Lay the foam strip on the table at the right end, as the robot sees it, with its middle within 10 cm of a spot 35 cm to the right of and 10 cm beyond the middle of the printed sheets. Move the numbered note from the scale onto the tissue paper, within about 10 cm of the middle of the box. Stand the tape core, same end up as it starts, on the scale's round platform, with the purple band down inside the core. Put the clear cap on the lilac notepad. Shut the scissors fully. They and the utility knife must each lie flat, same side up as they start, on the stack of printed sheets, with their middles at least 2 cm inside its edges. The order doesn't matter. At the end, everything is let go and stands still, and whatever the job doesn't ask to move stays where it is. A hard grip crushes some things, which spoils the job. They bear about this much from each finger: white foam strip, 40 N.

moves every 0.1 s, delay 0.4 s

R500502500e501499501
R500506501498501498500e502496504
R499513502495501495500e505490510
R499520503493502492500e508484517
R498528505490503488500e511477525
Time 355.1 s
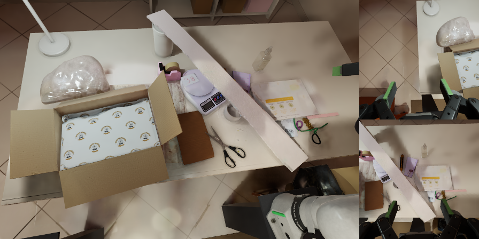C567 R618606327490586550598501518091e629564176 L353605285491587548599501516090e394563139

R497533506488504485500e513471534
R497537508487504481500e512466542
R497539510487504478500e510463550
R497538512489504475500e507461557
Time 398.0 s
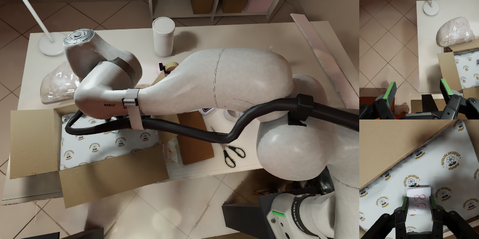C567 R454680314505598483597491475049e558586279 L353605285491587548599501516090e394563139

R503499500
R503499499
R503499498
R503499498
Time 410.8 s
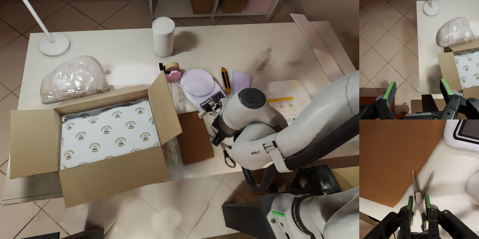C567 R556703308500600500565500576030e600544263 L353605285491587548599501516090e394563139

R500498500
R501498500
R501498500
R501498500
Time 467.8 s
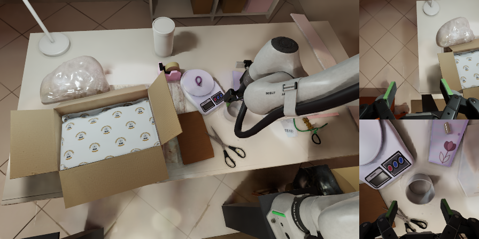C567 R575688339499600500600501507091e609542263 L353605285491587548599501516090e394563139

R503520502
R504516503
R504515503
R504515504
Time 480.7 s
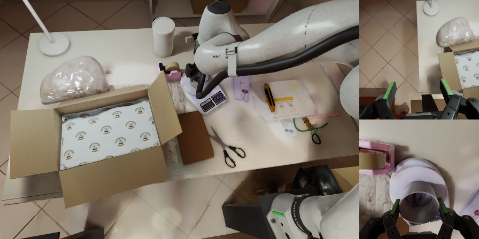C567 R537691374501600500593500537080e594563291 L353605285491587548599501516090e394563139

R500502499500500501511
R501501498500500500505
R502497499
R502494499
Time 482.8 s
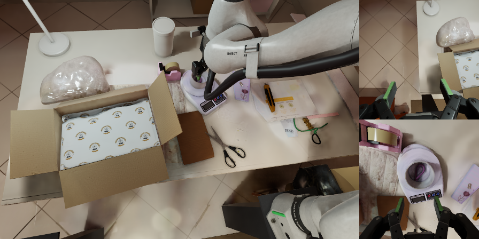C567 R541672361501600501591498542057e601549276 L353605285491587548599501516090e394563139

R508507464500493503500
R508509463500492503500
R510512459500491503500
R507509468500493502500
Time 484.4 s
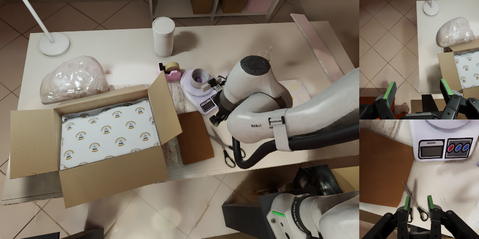C567 R555687318502600499580499560041e606540255 L353605285491587548599501516090e394563139

R496502490501496502500
R495501491501497502500
R495501492501497502500
R494501493501497502500
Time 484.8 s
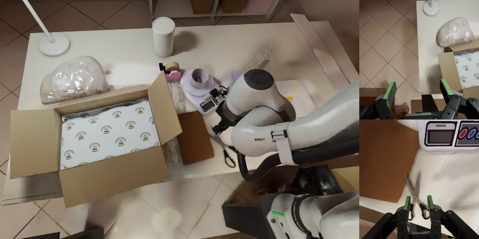C567 R557691312502600499578499563041e606539253 L353605285491587548599501516090e394563139

R494501493500497502500
R493499496500497502500
R493498498500498502500
R492497500501498502500
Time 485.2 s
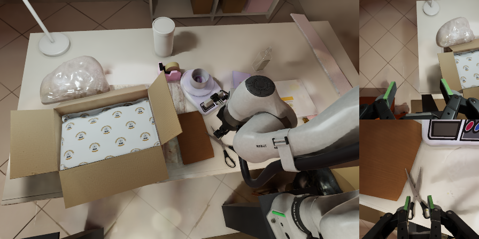C567 R558692309502600500577499564041e606539252 L353605285491587548599501516090e394563139

R491497501501498502500
R491497501501498502500
R491497501501498502500
R493497501
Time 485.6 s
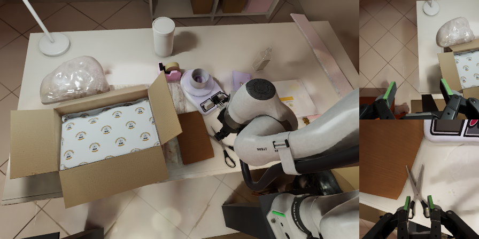C567 R559692308502600499577499564041e606539252 L353605285491587548599501516090e394563139

R495498501
R497499501
hold
hold
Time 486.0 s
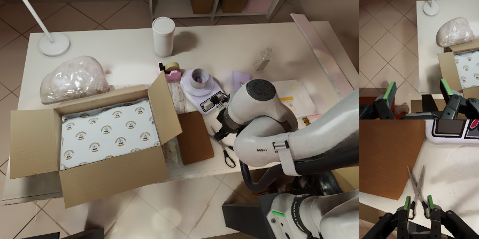C567 R557692308501600500576499565041e606539251 L353605285491587548599501516090e394563139

hold
R500512500
R500521500499499500500
R501525499
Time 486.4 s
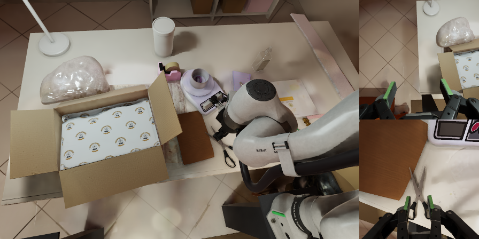C567 R557692308500600500575500566041e606539251 L353605285491587548599501516090e394563139

R502529499
R503529501
R503527502
R501524502
R500520502
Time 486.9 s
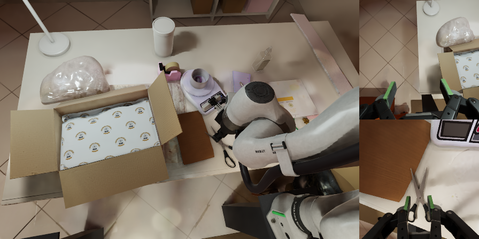C567 R556696308499600500574500568041e604541256 L353605285491587548599501516090e394563139

R498516502
R498515502
R498515502
R499516502
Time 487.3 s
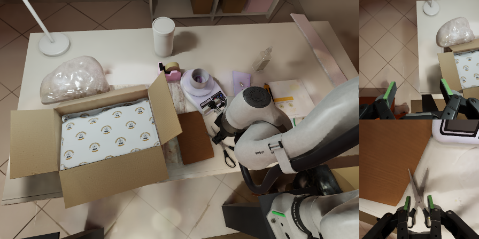C567 R557701308499600500574500568041e603542261 L353605285491587548599501516090e394563139

R499515502
R499513502
R499510502
R499508502
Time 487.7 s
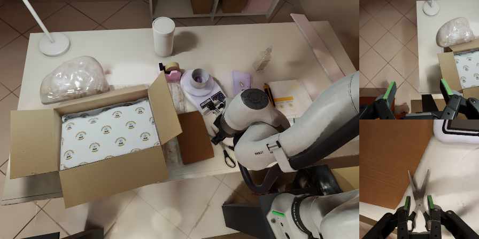C567 R557703308499600500574500568041e602543264 L353605285491587548599501516090e394563139

R500507502
R500507502
R500507502
R500505501
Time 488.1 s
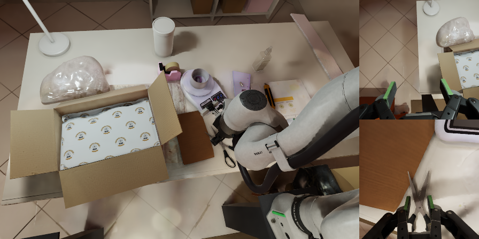C567 R557704308499600500574501567041e601544266 L353605285491587548599501516090e394563139

R499503500
hold
hold
hold
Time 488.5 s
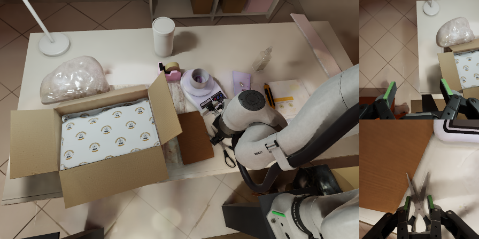C567 R557706308500600500575500566041e601545267 L353605285491587548599501516090e394563139

hold
R501498500
R501498500
R501498500
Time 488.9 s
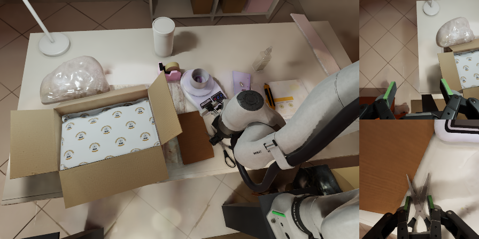C567 R556706308500600500575500566041e600546268 L353605285491587548599501516090e394563139

R501498500
R501498500
R501498500
R501498500
R501499500
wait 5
R502500499500500500460
R502500499500500500460
R502500499500500500462
R501499500500500500473
R501500500500500500482
R500500500500500500487
R500500501500500500487
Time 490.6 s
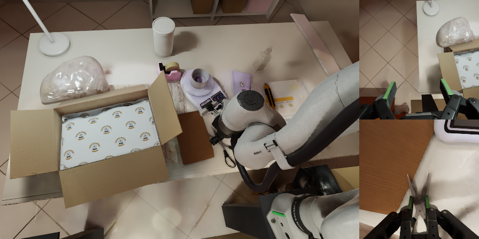C567 R557706308500600500575500566016e600545268 L353605285491587548599501516090e394563139

R500500501500500500487
hold
hold
hold
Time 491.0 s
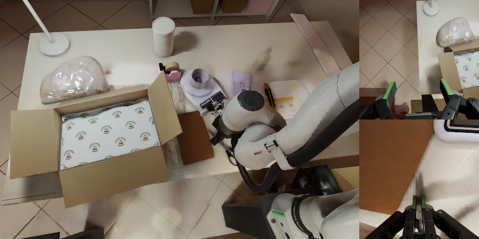C567 R557706308500600500575500566013e601545266 L353605285491587548599501516090e394563139

hold
R499491502
R498482503
R496467505
R495455504
R495452504
R495454503
R497468500
R499482497
R500494495
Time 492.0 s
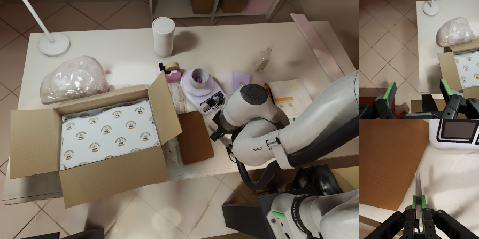C567 R555696311499600501576500565013e604542259 L353605285491587548599501516090e394563139

R500500494497499500490
R499502494497499500490
R499501494497499500490
R499501495497499500490
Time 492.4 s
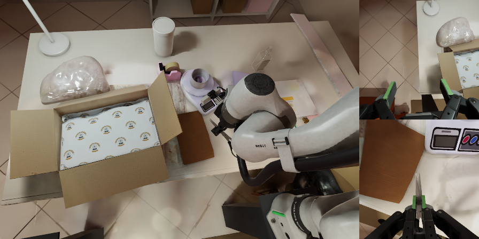C567 R554688312500600503575498566013e606539251 L353605285491587548599501516090e394563139

R499500497
hold
R498499501
R498499502
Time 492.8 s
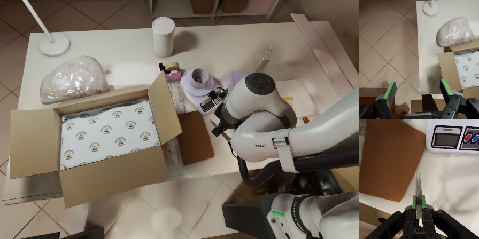C567 R555689311500600501575500566013e606539250 L353605285491587548599501516090e394563139

R498499502
hold
hold
hold
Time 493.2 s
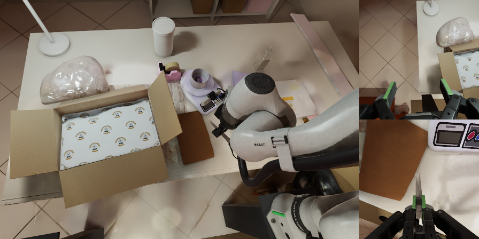C567 R555689311500600500575500567013e606539250 L353605285491587548599501516090e394563139

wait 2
R513501508500502500490
R525502516500503500490
R527502517500503500490
R533503520500504500490
R536503521500504500490
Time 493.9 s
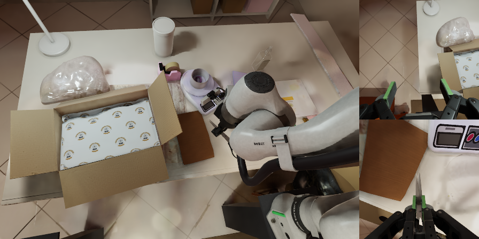C567 R555688311500600500575500566013e606539250 L353605285491587548599501516090e394563139

R540504523500504500490
R531504516
R531504516500503500490
R532505517500503500490
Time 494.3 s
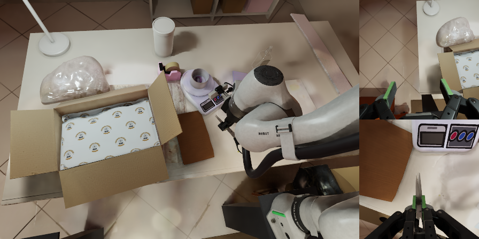C567 R563688318500600500577500563013e608539252 L353605285491587548599501516090e394563139

R537505521500503499490
R529505517
R530506519500503499490
R531506522
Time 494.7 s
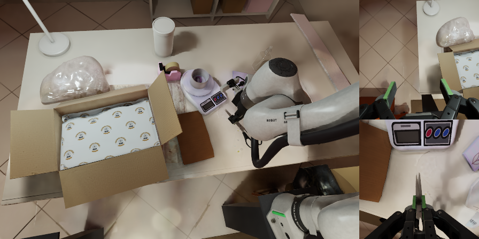C567 R573688324499600500580501560013e610539253 L353605285491587548599501516090e394563139

R537506526500503499490
R530506521
R531506522500502499490
R533507523500502499490
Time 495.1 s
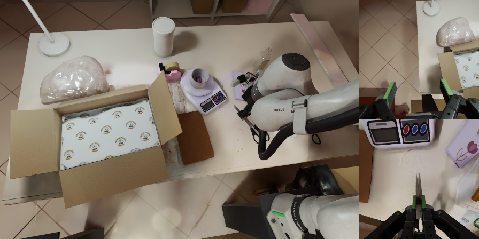C567 R584689330499600500583501556013e612539255 L353605285491587548599501516090e394563139

R538506527500502499490
R530506521
R531507522500502498490
R533507523499502498490
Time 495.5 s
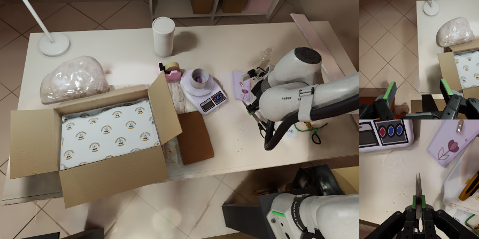C567 R592689335498600500585501553013e614540258 L353605285491587548599501516090e394563139

R538507526499503498490
R531507521
R533507522500502498490
R534508523500502498490
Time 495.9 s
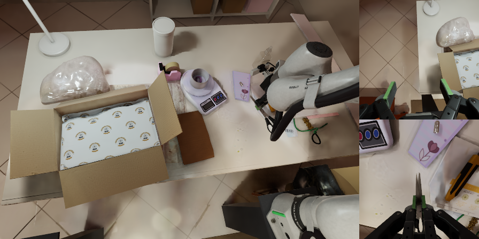C567 R602689342498600500587501550013e616541262 L353605285491587548599501516090e394563139

R539507527500502498490
R531507521
R533507522499501498490
R534508523499502498490
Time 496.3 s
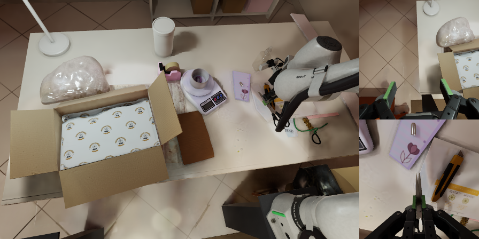C567 R610690348498600500588501547013e618542265 L353605285491587548599501516090e394563139

R539508527499503498490
R531508521
R533508522499502498490
R534508524499502498490
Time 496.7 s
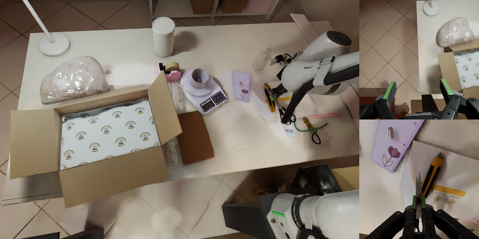C567 R621690355498600501590501543013e621544270 L353605285491587548599501516090e394563139

R539508527499503499490
R531508522
R532511522499502499490
R531514523499503499490
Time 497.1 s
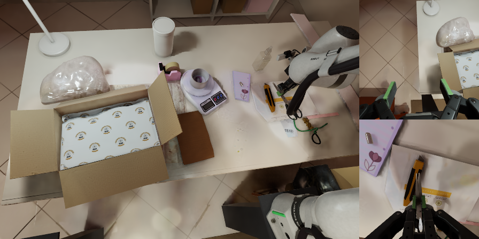C567 R629690360499600500591501541013e623546274 L353605285491587548599501516090e394563139

R532515524500503499490
R528515521
R520520515
R512523510
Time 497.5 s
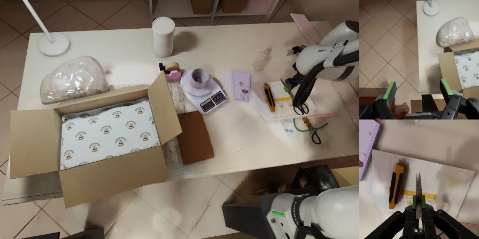C567 R639691366499600500593501538013e626549278 L353605285491587548599501516090e394563139

R506524507
R504523506
R504521507
R504517507
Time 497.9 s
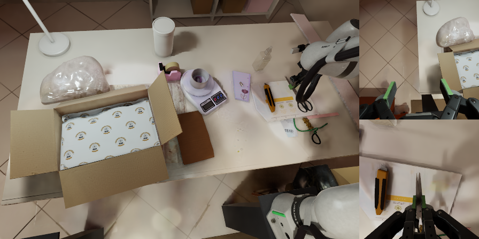C567 R646695370499600500593501536013e628552284 L353605285491587548599501516090e394563139

R504515507
R504515507
R504515507
R504515506
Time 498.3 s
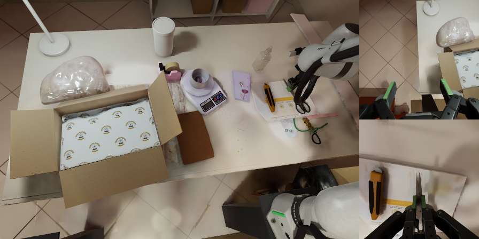C567 R646699370499600498593502536013e629555287 L353605285491587548599501516090e394563139

R504513506
R504511506
R503508506
R503507506
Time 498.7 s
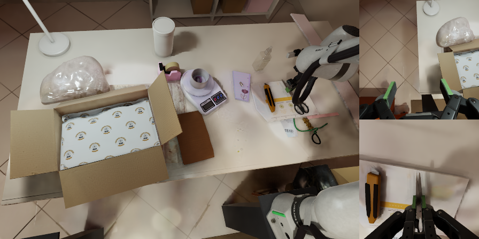C567 R646701371499600498593502536013e629556288 L353605285491587548599501516090e394563139

R503506506
R503507506
R503506504
R502505502
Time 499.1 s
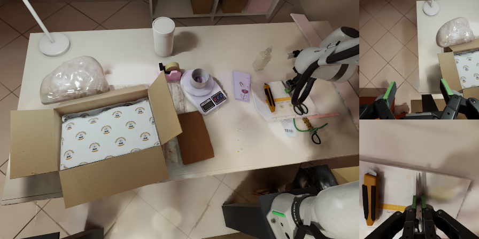C567 R646702371499600498593502536013e630557289 L353605285491587548599501516090e394563139

R502503501
R501502501
R501502501
hold
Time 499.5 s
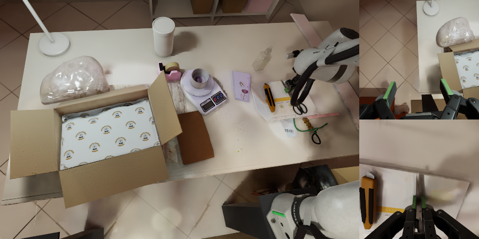C567 R647703372499600500593501536013e630557289 L353605285491587548599501516090e394563139

hold
hold
hold
hold
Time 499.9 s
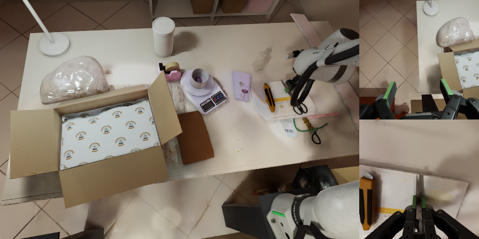C567 R647704372499600500593500536013e630557290 L353605285491587548599501516090e394563139

hold
R500500500499501500521
R500500500500501500521
R500500500500501500520
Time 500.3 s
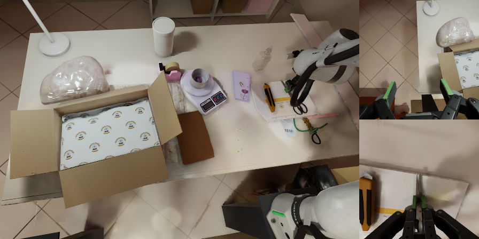C567 R647704372500600500593500536013e630558290 L353605285491587548599501516090e394563139

R499500499499501500512
hold
hold
hold
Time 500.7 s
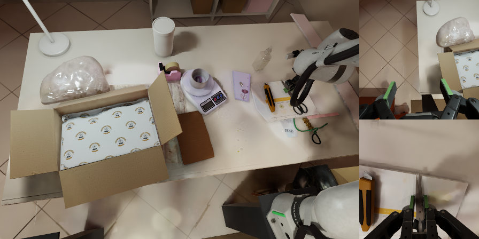C567 R647704372500600500593500536031e629558290 L353605285491587548599501516090e394563139

hold
hold
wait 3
R499482498
R499465498
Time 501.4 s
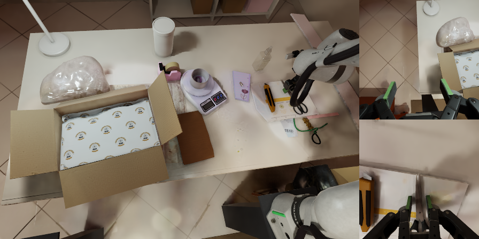C567 R647704372500600500593500536034e629558290 L353605285491587548599501516090e394563139

R500442499
R500422498
R500415496
R500417493
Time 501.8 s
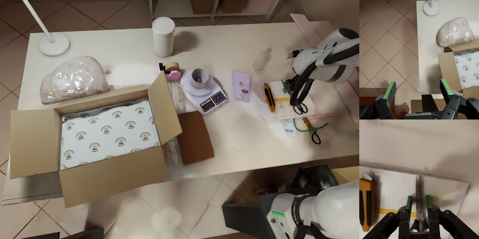C567 R647703373500600499594501535034e629556288 L353605285491587548599501516090e394563139

R500443491
R501467490
R502487491
R502497491
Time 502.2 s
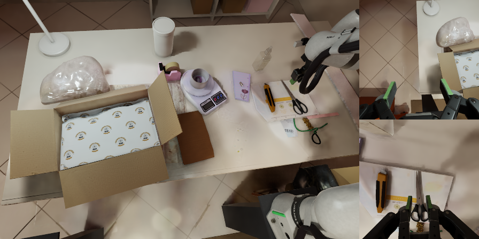C567 R647680375499600499594501535034e627550280 L353605285491587548599501516090e394563139

R502499491
R502498492
R502497494
R502496495
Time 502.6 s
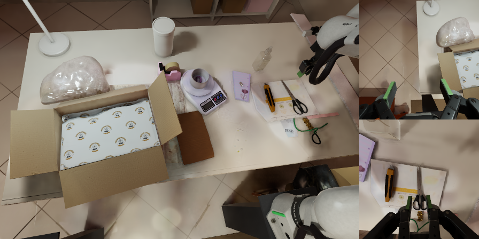C567 R647674374499600500594501535034e627547275 L353605285491587548599501516090e394563139

R502495497
R501496498
R501498500
hold
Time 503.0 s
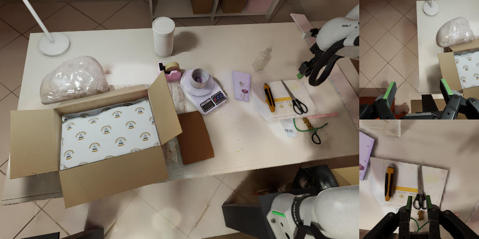C567 R647675373499600499594501535034e626546274 L353605285491587548599501516090e394563139

hold
R501502501
R501502502
R501501502
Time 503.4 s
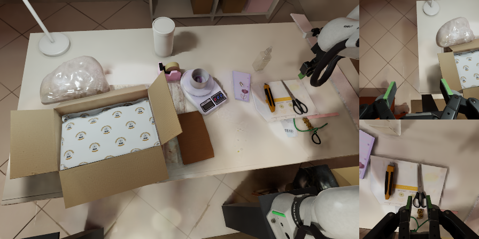C567 R647673372500600499594500535034e626546273 L353605285491587548599501516090e394563139

R501501502
R501501502
R501501502
R501501502
